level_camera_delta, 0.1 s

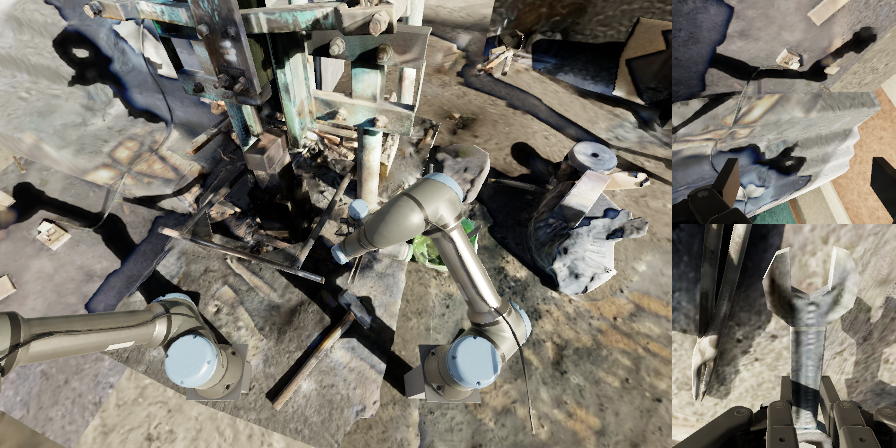R 70 1195 782, -1 93 37, -100 -2 1, 21. L -1135 692 -25, -41 56 72, -90 -39 -21, 88. Camera 1502, -1 84 55, 100 1 0

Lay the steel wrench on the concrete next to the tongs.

R493533496495501498479 L500500500500500500500
